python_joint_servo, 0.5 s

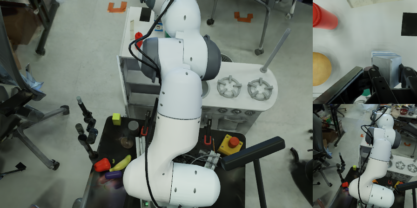R joints 3 48 8 -69 6 118 91, 748 162 77, -1 21 -98, 99 10 1, 29. Camera -190 7 1106, 45 8 -89, 17 -98 0
arm.servo_j([0.061, 0.842, 0.141, -1.207, 0.112, 2.063, 1.584])
arm.gripper.move(0.029)

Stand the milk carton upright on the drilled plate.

arm.servo_j([-0.005, 0.480, 0.157, -1.527, 0.132, 1.960, 1.390])
arm.gripper.move(0.000)
